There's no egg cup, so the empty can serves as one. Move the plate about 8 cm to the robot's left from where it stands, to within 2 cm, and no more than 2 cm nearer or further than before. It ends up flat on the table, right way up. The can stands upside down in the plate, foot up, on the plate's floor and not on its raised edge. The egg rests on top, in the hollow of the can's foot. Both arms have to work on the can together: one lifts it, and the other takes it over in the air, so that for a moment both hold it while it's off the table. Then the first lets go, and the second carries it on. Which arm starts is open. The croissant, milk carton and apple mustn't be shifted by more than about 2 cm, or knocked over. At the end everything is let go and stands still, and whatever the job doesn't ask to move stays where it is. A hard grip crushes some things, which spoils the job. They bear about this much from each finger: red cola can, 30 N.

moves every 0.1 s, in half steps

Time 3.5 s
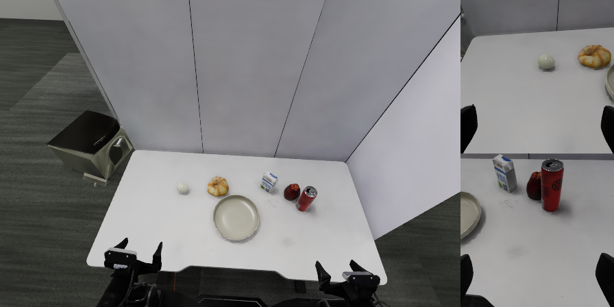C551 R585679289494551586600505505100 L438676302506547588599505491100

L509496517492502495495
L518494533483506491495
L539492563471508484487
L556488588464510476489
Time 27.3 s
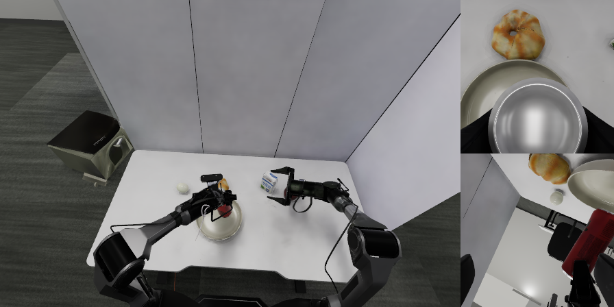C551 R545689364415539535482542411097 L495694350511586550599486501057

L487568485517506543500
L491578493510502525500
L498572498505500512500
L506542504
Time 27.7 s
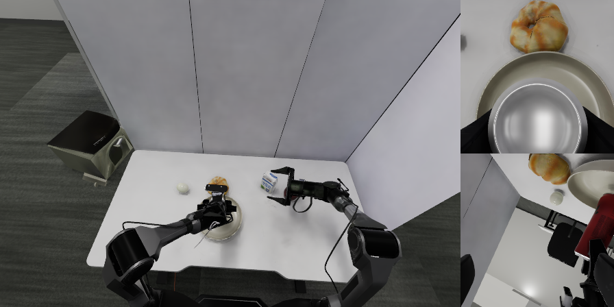C551 R545689364415539535482542411097 L492705348498584554600503499057

L510520505
L510508503
L508506503
L508506501
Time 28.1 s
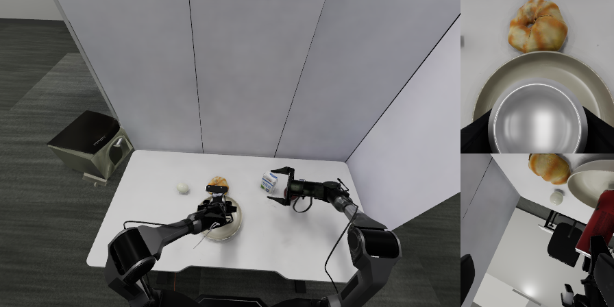C551 R545689364415539535482542411097 L493706348498584555600503499057

L508506501
L506506502
L504504500
hold
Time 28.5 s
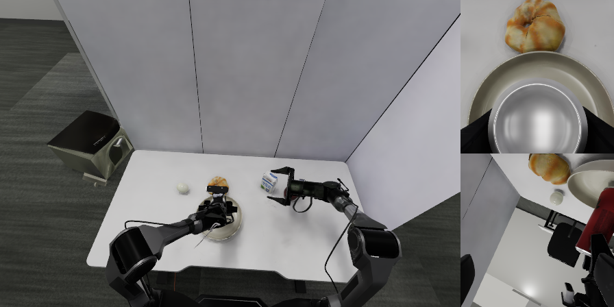C551 R545689364415539535482542411097 L494707348499584555600502499057

hold
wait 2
L500506500
L500512500
L500516500
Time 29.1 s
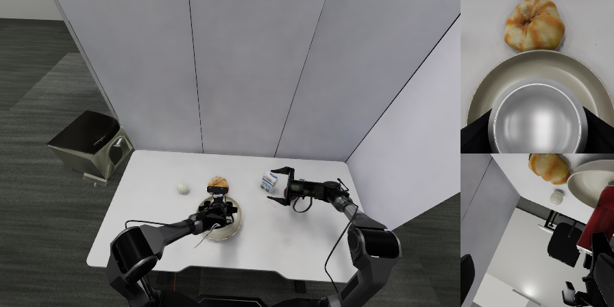C551 R545689364415539535482542411097 L494708348499584555600502499057

L498516500
L500516502
L500516502
L500516502
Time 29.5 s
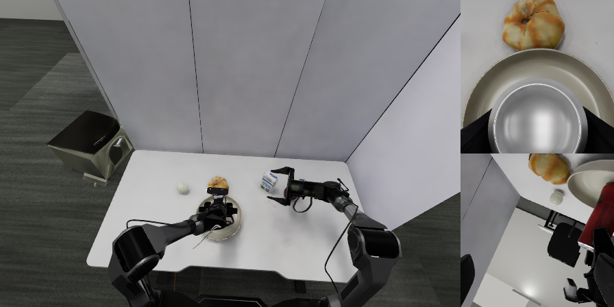C551 R545689364415539535482542411097 L494710349500583556600502498057

L500500500
L500500500500500500500
hold
hold
